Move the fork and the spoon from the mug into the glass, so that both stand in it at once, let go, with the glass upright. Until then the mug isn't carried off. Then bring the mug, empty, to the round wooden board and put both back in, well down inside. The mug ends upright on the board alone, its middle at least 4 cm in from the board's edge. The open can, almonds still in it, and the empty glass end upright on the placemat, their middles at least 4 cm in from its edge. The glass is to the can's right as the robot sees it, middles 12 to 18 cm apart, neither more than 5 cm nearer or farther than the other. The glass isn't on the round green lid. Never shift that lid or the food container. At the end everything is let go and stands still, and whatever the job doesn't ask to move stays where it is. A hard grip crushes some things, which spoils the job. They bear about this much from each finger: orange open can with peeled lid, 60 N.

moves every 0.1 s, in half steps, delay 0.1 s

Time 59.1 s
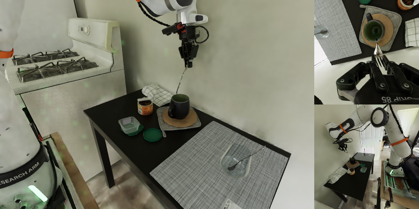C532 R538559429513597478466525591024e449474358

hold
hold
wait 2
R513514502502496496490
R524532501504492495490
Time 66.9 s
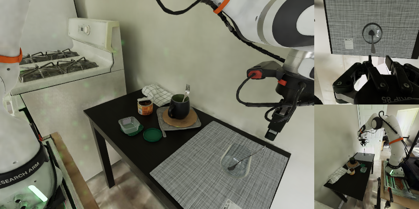C532 R579576329495600495573507568039e467476330

R501532497501498494500
R498558497502498492500
R494580494502498492500
R492582495503498493500
R493574497503498493500
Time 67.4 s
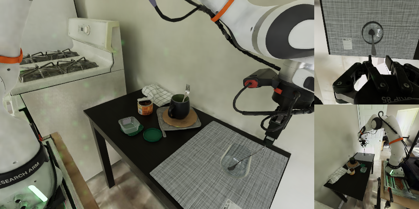C532 R578583328497600495573506568039e467477330

R493554500502496496500
R489536502503496498500
R487520501504498500494
R488510500504498500494
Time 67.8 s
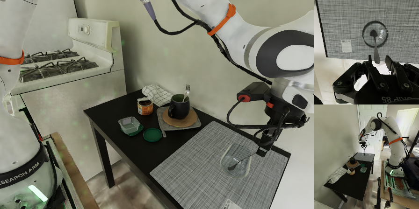C532 R577591328496600494573507568038e469478331

R491504501504498500462
R492502502506498499467
R492502502506498499471
R492502502506498499481
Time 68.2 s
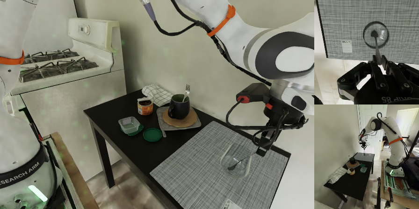C532 R577591328496600494573507568017e469479331

R492502502506498499485
R492502502506496499485
R492502502503498498485
R492502502
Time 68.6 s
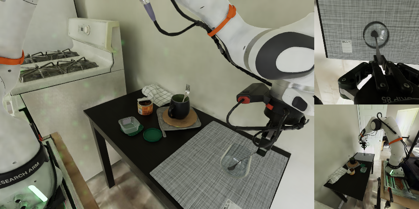C532 R577591327496600495572507569015e469478331

R493502504
R493502504
R493502504
R490484504499500503490
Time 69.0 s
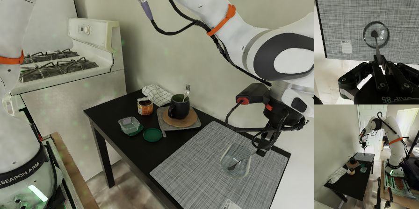C532 R576591327497600496572505569015e468478330

R487464501499500506490
R492420498500500507490
R498378492499500506490
R509344488
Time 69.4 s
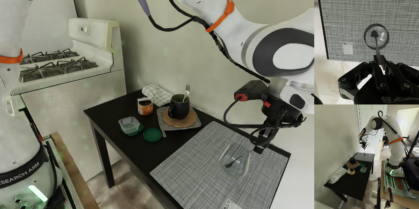C532 R574586329495600497572506569015e466475330

R516326481
R514350484
R509380492492500502490
R496414528492500502490
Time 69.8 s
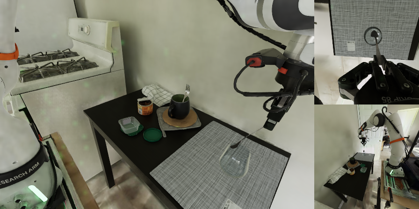C532 R574564330495600500572503569015e461470329

R484436562489502502490
R467450603489504502490
R448456630489508505490
R432464642490510506490
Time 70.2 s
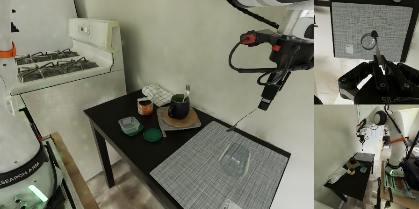C532 R571558341495600501571503571015e458468330

R424470640488510507490
R421478635488512507490
R422482632489512509490
R423488631490512506490
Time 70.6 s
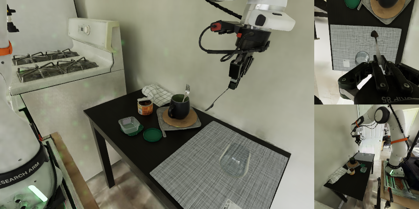C532 R558555371490599500572507569015e452465337

R425492630490512506490
R429500628490512504490
R434504625490512504490
R449512597492510502490
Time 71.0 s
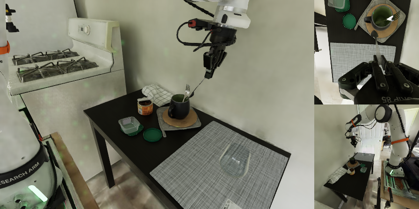C532 R547556391487599500573510568015e449465341

R464516571492510502490
R489512532493510500490
R508508509493510500490
R521502496494510499490
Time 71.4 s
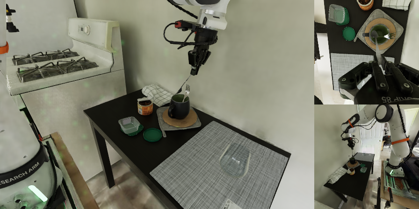C532 R538558403485599498573512567015e447465344

R524498493496508498490
R524496493495508496490
R523496495495508496490
R523496495496506498490
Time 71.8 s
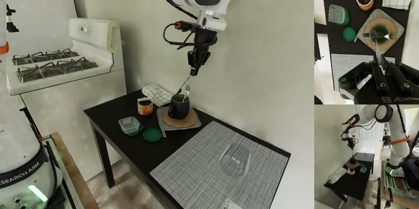C532 R538559403484599498574513566015e448466345

R521496496496504498490
R518498498
R511500498
hold
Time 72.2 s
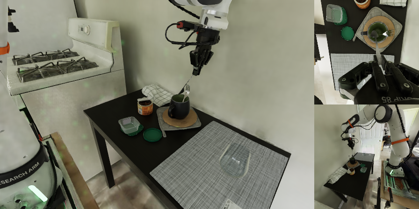C532 R541558403486599498576512564015e449466345

hold
R493498497
R493496497
R494498499
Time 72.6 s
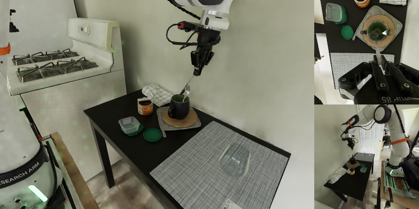C532 R542558403486599497576513564015e449467345

R494498499
hold
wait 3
R507518507500492496490
R517538516502484492490
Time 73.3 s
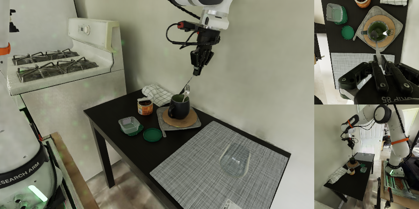C532 R541558403486599496575513564015e449467346

R515572521502484492490
R513604525503486493490
R502630522503490493490
R496644521502492496490
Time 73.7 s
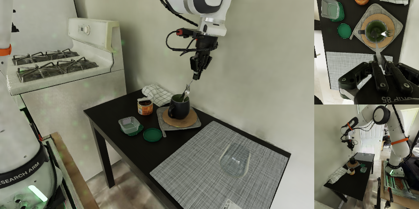C532 R542569406488599495573512568015e451469348

R493626519503492498490
R494602518505494497490
R498570515505496497490
R494546509504496500490
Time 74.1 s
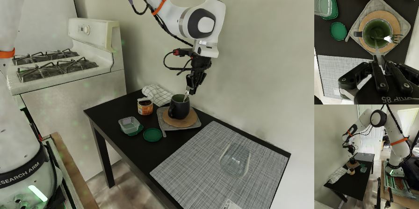C532 R541585407489599494571513569015e454473352

R492526502506496501525
R491514501504498502525
R492510502506498501525
R495508503506498501515
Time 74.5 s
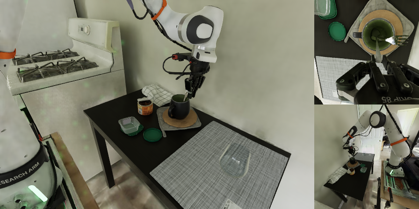C532 R540588407488599493571514569034e454474353

R495508503506498501506
R495508503
R495508503
R495508503
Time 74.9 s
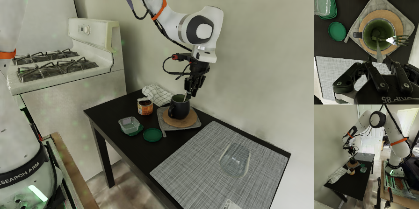C532 R540588407488599493571514569040e454474353

R496506505
R498502504
hold
R499496503
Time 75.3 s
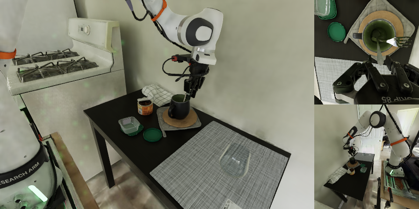C532 R539589407487599495571513570040e455474352

R498496501
R498496501
R497496499
hold
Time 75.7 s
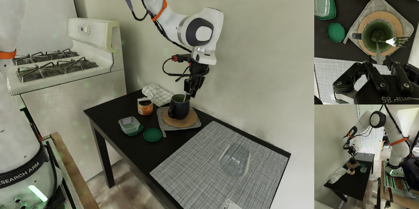C532 R539589408487599495570512570040e455474352

hold
hold
hold
hold
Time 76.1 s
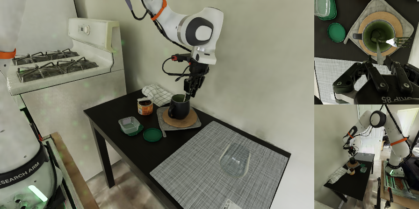C532 R539589407487599495570512570040e454473352

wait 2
R498478497498500501500
R494458494496500505500
R492436495496498505500
R492422498496496505500
R477434512497492499500
R460452522500486496500
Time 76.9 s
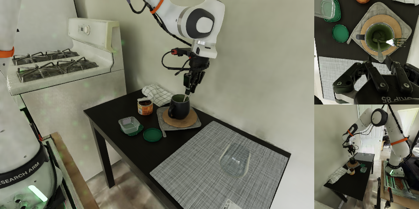C532 R538580408487599496570512571040e451470350

R419488536500472493500
R382516542501462490500
R358540540503444486490
R344550537505432485490
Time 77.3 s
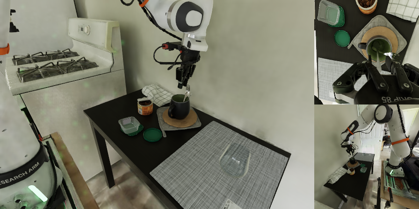C532 R524579416490599498558508581037e445466349

R340556530505426485493
R344558525506426482500
R354560522505436485500
R361562522503446486500
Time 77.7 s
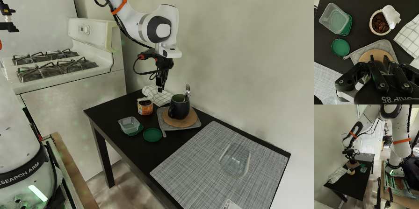C532 R503588423496600499530502595030e437462347

R391552513501462490500
R417544506499472494500
R460524499499484494500
R489508497500490496500
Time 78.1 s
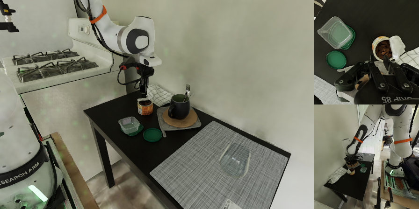C532 R482598426498600500511500599030e432460348

R508498498500494496500
R513492499500496496500
R513492499
R513494499
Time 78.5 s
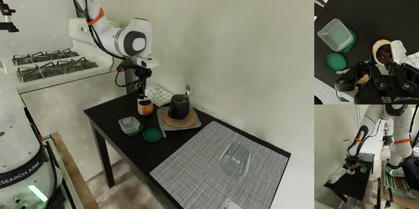C532 R482598426499600501509500600030e432460348

R512496500
R511498498
R507500500
R504500500
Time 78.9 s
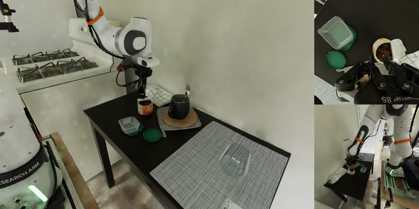C532 R483597425500600500508500600030e431460347

hold
hold
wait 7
R505526509502500499500
R511552514503500498500
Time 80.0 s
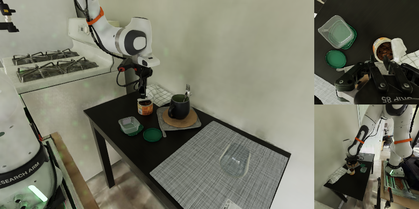C532 R483597425501600500508500600030e432460348

R510578513
R507598507
R501590502
R498574497497500502500
